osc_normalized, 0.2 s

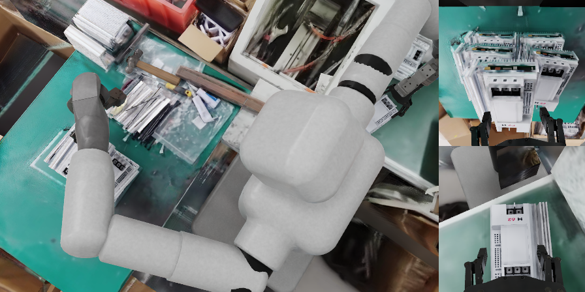R -149 -468 105, 20 57 -79, 94 -35 -1, 71. L 509 187 308, 11 30 -95, -99 -3 -13, 72. Camera 71 205 1414, 13 -19 -97, -84 -55 0

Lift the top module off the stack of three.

[0.000, 0.000, 0.000, 0.000, 0.000, 0.000, -1.00, 0.011, 0.002, -0.008, 0.000, 0.000, 0.000, -1.00]
